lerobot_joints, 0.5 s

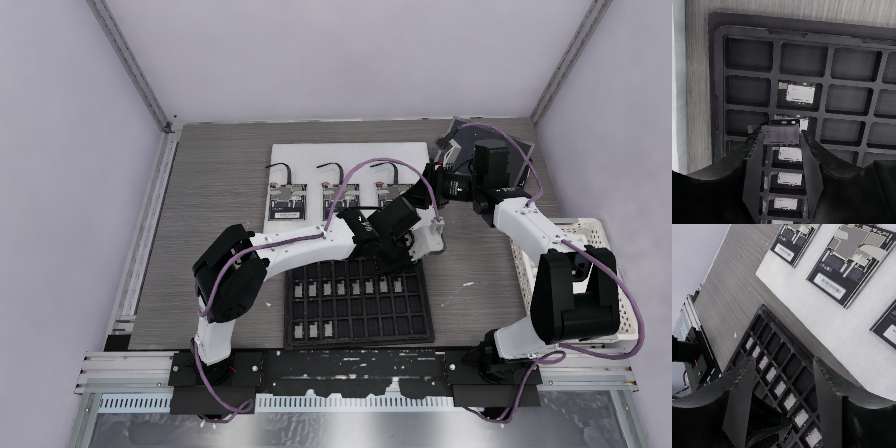R joints 6 86 54 -4 -55 16, 340 -124 191, 39 86 -33, 54 -50 -68, 41. L joints -60 111 84 -32 10 19, 213 -102 89, 11 -53 -84, -99 -16 -3, 28. Camera -168 15 963, 50 2 -87, 0 -100 -2
{"right_j1.pos": 5.7, "right_j2.pos": 86.2, "right_j3.pos": 54.3, "right_j4.pos": -3.5, "right_j5.pos": -54.7, "right_j6.pos": 15.9, "right_grip.pos": 46, "left_j1.pos": -60.1, "left_j2.pos": 111.3, "left_j3.pos": 84.3, "left_j4.pos": -32.1, "left_j5.pos": 9.6, "left_j6.pos": 18.7, "left_grip.pos": 31}

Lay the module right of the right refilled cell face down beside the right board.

{"right_j1.pos": 11.2, "right_j2.pos": 98.6, "right_j3.pos": 43.0, "right_j4.pos": 61.2, "right_j5.pos": -65.8, "right_j6.pos": 85.5, "right_grip.pos": 46, "left_j1.pos": -41.7, "left_j2.pos": 78.3, "left_j3.pos": 37.2, "left_j4.pos": 29.5, "left_j5.pos": 23.8, "left_j6.pos": 5.7, "left_grip.pos": 19}
